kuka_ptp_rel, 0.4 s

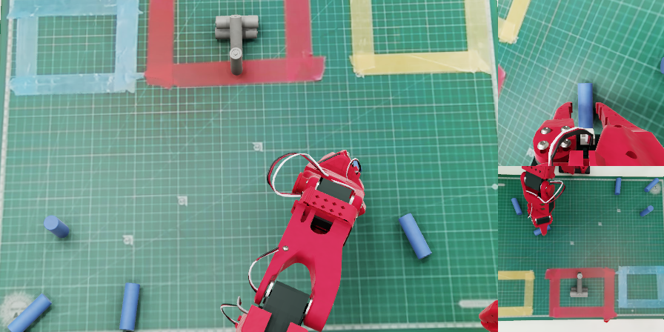R joints 24 -1 38 30 51, 215 -89 22, 36 -16 -92, -86 -44 -26, 24. Camera -10 1 871, 26 1 -96, 0 -100 -1

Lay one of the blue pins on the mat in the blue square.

PTP_REL {A1 -0.88, A2 2.41, A3 -3.50, A4 2.72, A5 6.18}
GRIP(8.7)
